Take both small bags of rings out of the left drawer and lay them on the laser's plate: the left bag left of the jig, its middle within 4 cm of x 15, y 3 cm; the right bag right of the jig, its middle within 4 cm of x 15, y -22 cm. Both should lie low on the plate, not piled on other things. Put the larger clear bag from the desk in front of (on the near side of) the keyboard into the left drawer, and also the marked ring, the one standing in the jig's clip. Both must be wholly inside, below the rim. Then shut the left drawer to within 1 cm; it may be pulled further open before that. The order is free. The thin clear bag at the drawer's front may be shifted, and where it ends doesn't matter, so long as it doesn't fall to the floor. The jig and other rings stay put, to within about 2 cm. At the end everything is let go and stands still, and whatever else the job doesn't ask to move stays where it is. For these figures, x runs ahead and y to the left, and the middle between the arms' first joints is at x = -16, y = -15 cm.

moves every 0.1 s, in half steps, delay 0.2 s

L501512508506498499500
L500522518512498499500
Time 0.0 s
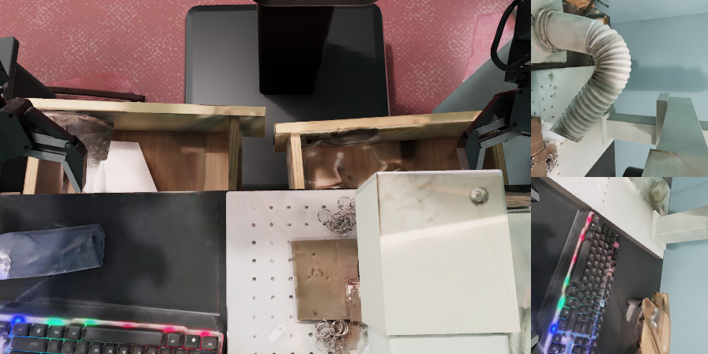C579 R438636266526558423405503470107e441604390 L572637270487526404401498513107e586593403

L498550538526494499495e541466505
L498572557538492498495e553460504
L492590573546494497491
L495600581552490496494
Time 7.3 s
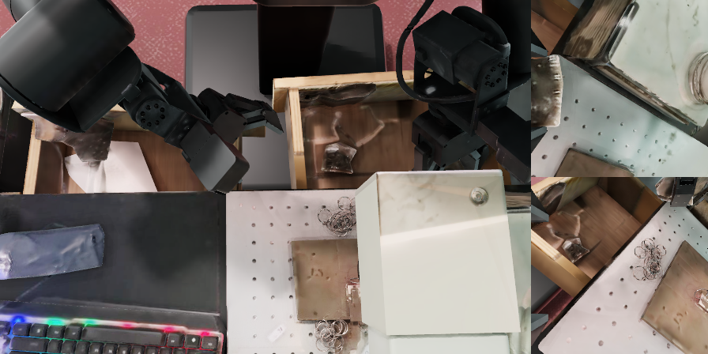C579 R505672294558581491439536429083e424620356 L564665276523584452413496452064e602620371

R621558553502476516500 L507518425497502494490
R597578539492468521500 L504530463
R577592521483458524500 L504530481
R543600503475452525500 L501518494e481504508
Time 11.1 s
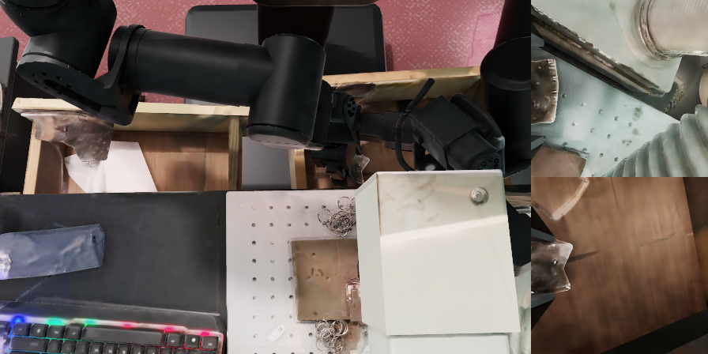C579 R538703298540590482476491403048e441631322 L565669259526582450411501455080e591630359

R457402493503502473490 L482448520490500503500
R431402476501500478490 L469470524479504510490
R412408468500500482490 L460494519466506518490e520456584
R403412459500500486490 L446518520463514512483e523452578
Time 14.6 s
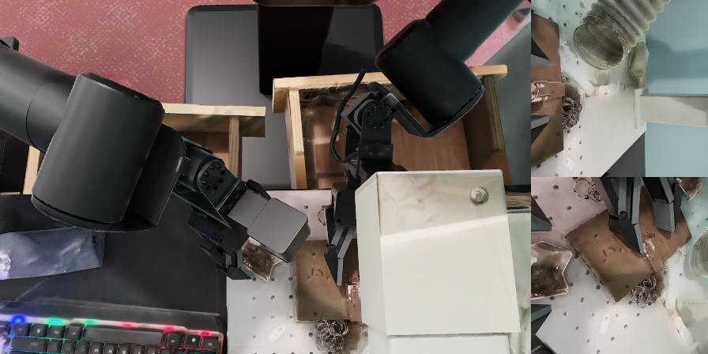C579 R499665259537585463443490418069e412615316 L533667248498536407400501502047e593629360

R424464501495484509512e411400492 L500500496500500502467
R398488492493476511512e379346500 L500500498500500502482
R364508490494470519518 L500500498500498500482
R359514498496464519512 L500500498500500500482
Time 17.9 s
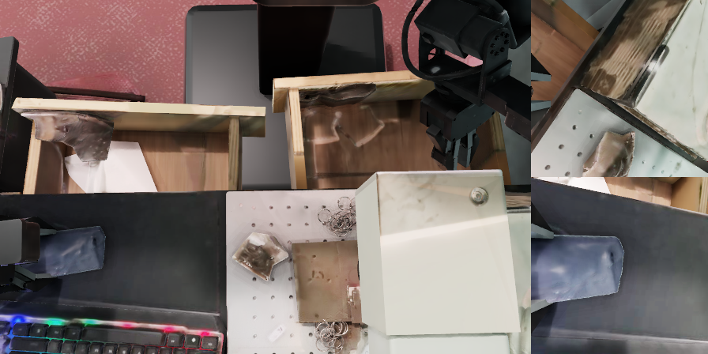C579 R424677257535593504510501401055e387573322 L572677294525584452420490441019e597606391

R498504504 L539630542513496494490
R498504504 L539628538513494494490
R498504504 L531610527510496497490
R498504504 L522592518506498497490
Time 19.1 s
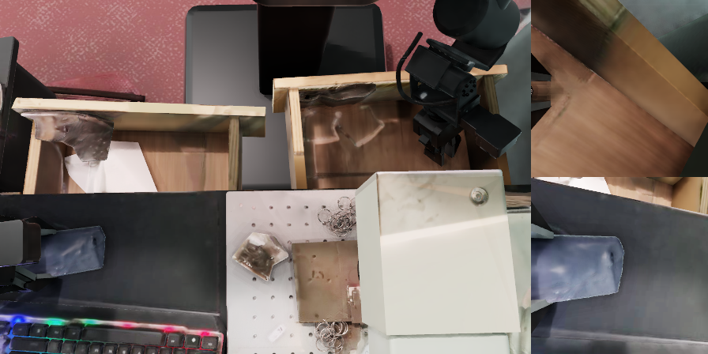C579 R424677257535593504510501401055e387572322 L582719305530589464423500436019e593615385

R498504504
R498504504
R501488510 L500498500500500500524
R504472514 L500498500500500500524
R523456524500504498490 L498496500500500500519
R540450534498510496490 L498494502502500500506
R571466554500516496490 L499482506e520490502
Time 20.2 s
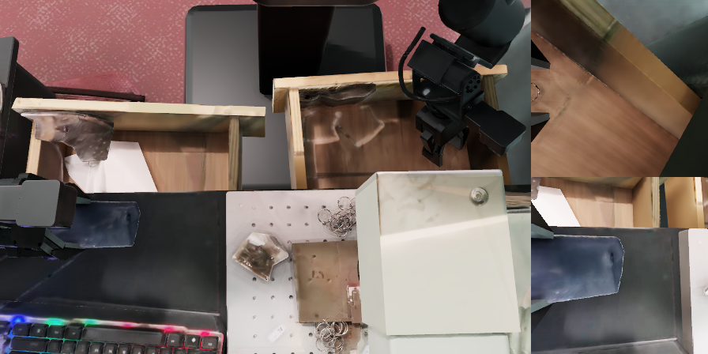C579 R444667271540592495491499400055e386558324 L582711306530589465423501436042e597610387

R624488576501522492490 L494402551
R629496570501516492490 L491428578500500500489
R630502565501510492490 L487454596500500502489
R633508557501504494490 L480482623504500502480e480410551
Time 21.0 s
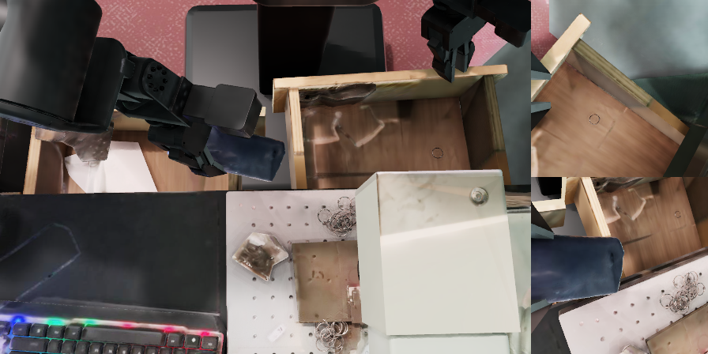C579 R490669294542590487472499404055e396594322 L577689336529589464423500436020e599582403

R634540527500480502490 L495566527
R630544527502478502490 L500556500
R628548524502480504490 L501542494
R611570519501480506490 L499522494
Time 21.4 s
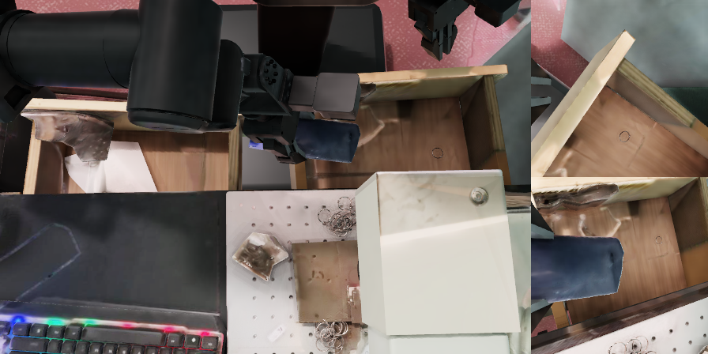C579 R522678302543590495485501401055e425623316 L576700346529589466423501437012e594583405

R599586519501480506490 L500506496
R566612511499484510490 Le515506492
R545624505499488508490 Le517506492
R520616502501492508490e544498477
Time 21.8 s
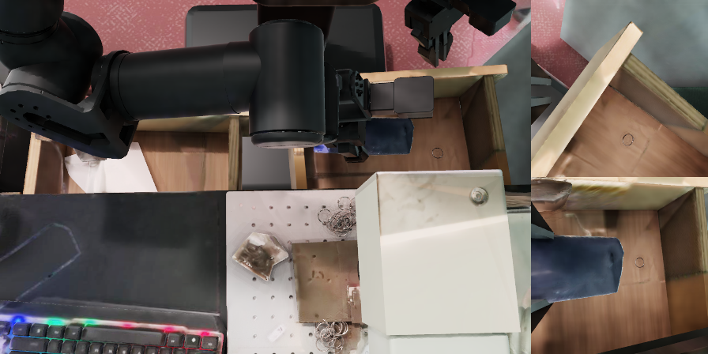C579 R543695305540592500498501400055e445629307 L576703346529589466423501436012e593587404

R508596501501494506490e537500488
R502566498
R496546500
R500520500
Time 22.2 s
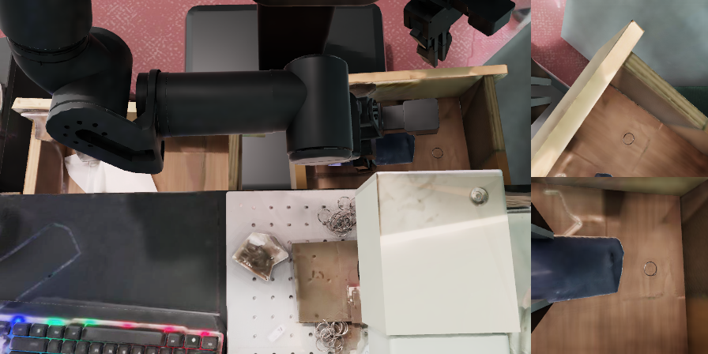C579 R546715305536593502503501400055e454629304 L575703345529589466423501436012e594587403

R498506502
hold
hold
hold
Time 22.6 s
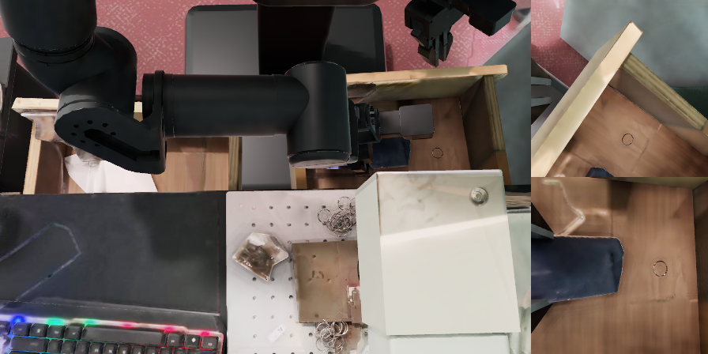C579 R546718305536593502503501400055e455629304 L576703345529589465423501437012e594587403

R500500502500500500528
R500498502500500500528
R500496502500500500523
R500496500500500500506
R494480499
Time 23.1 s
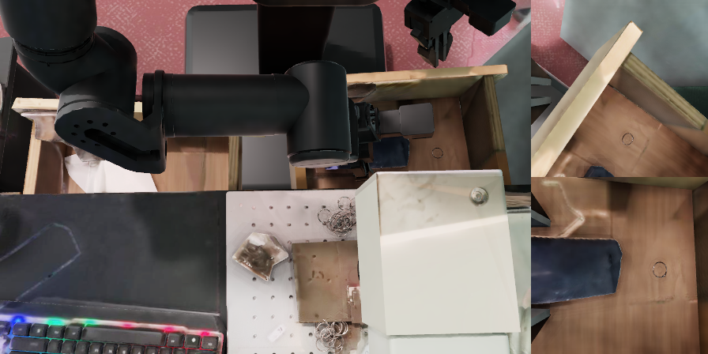C579 R546717306536593502503501400081e454629304 L576703345529589465423501437012e594587403

R488462497
R479424492
R469392492
R464390488 L500500486e511510493
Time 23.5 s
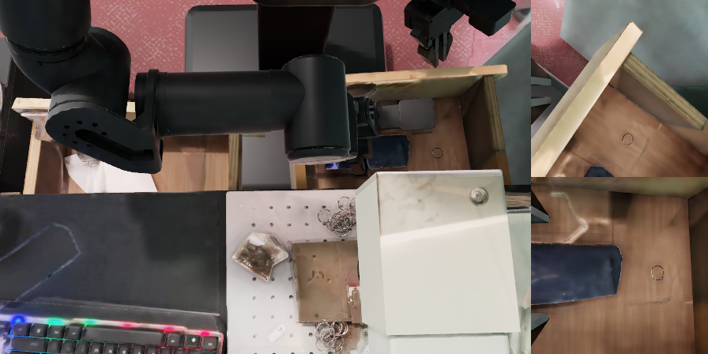C579 R543709306535594503503502400081e451628303 L576703345529589465423501437012e595588403

R460404486 L501500472e513516488
R430418484498508496500 L499500442
R403424481497516494500 L501500425
R377444482500522496500 L506494397
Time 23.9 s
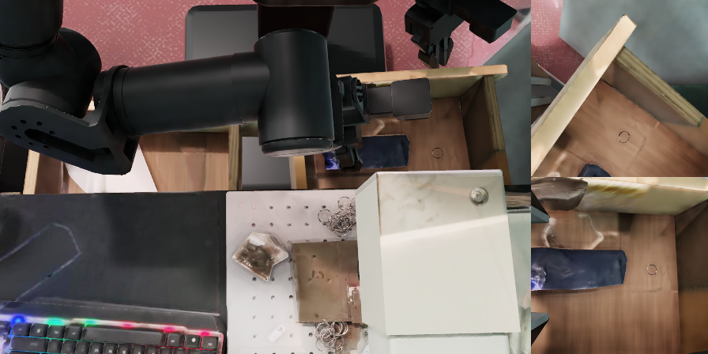C579 R533689304537593502501501400081e438625305 L575704342529590468423502437012e596591401

R369458481499524494500 L508492380492500499500
R369468483499524494500 L510492376492500499500
R373470484500522496500 L508494378494498499500
R408480490500516498500 L508494380
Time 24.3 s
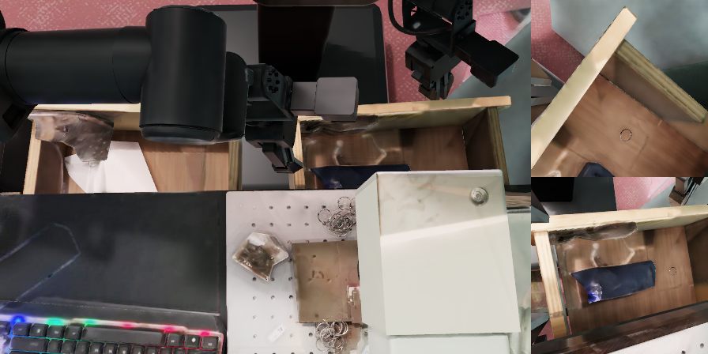C579 R507679300541591495485501401081e413614313 L575704323529590468423502437011e598600395

R441488495498510500500 L508492380
R476492499 L508492398
R490498499 L508492416
L506494445
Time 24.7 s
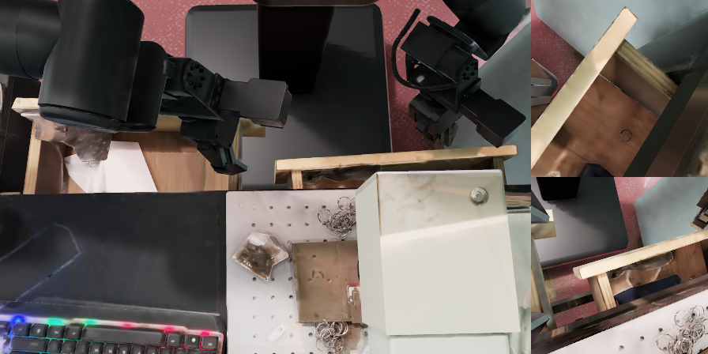C579 R493676299541591491477501403081e399601320 L576704302529590467423502436011e597611386

L506496461
L506498479
L505498489
L503498494
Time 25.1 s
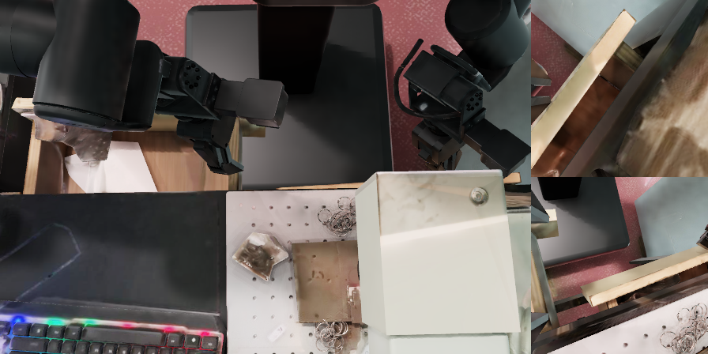C579 R493676299541591491477501403081e398600320 L577703295529589466423501436011e597616382

L503496494
L503496494
L504496496
L504496496
L504496496
L503494510
L503492526
L499482561500500500540
L494472589502502502540
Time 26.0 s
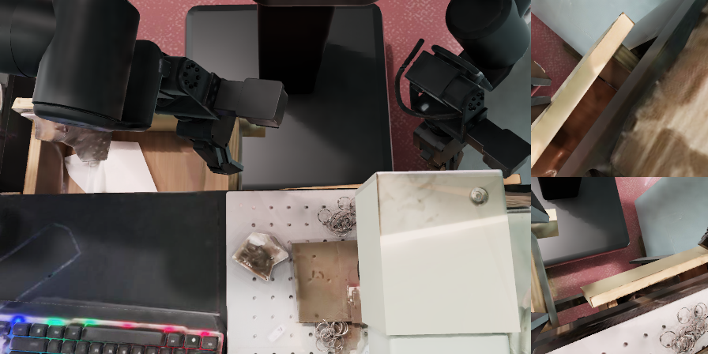C579 R493676299541591491477501403081e398600320 L577702296530589465423500436011e598613384

L491476580504502502540
L493484557504502502540
L493492529502500502540
L494500517504500500540
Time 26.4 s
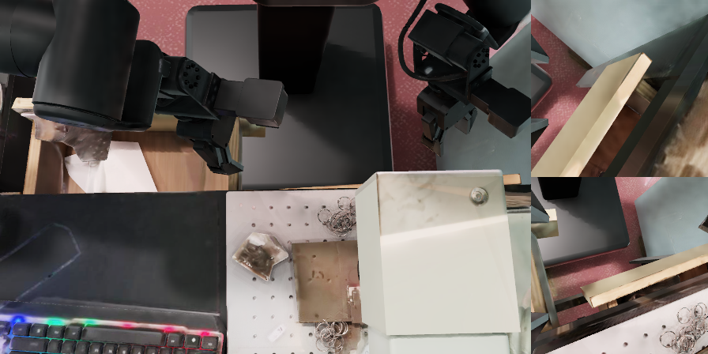C579 R493676299541591491477501403081e398600320 L577697308530589464423500436066e600605390

L495500509502502500525
L495500507502502502512
L495502507
L497502506
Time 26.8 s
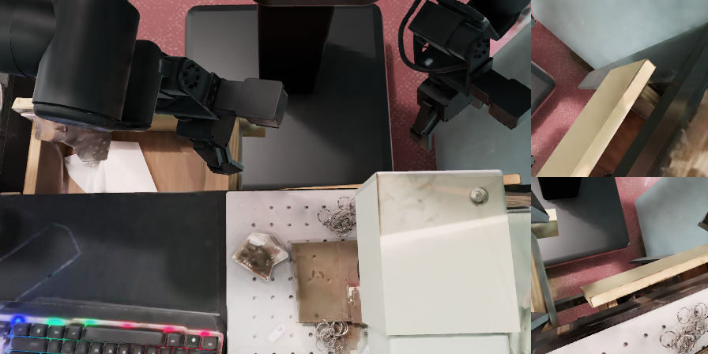C579 R493676299541591491477501403081e398600320 L577696309529589465423500436107e600604392

L499502506
L496502504
hold
hold
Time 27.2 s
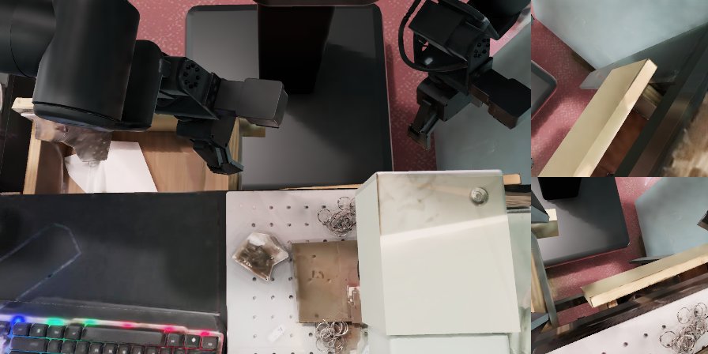C579 R493676299541591491477501403081e398600320 L577697310529589465423501436107e600604392

hold
hold
hold
hold
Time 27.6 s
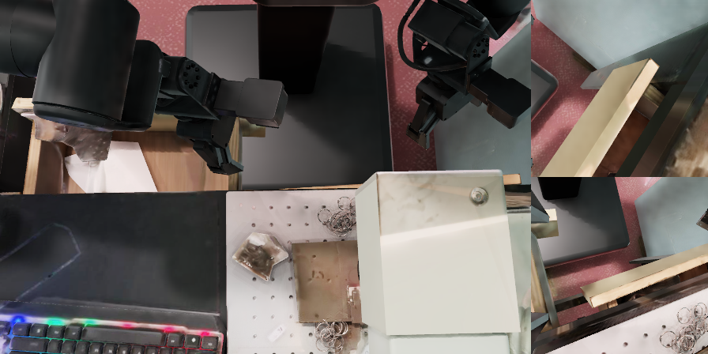C579 R493676299541591491477501403081e398600320 L577697310529589466423501436107e600604392

hold
hold
hold
hold
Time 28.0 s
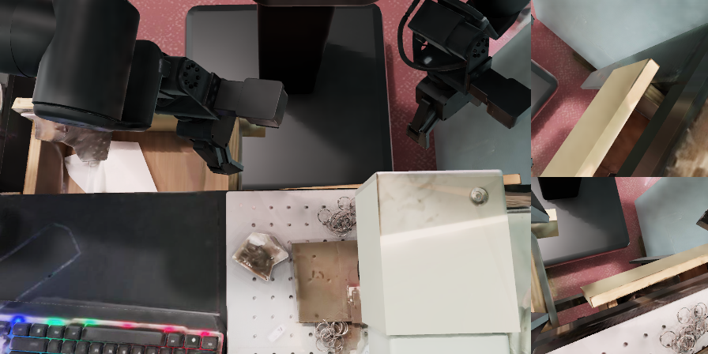C579 R493676299541591491477501403081e398600320 L577697310529589466423501436107e600604392

hold
hold
hold
hold
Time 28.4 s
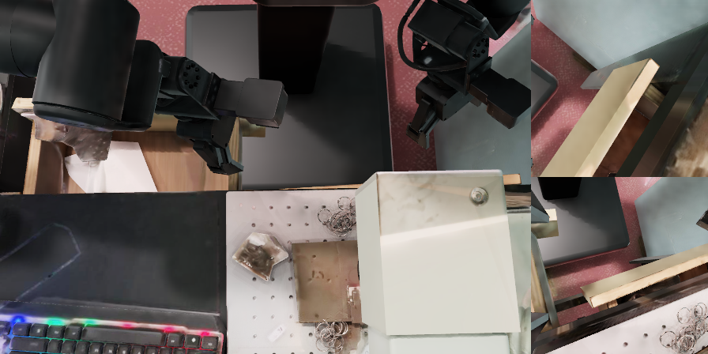C579 R493676299541591491477501403081e398600320 L577697310529589466423501436107e600604392

done
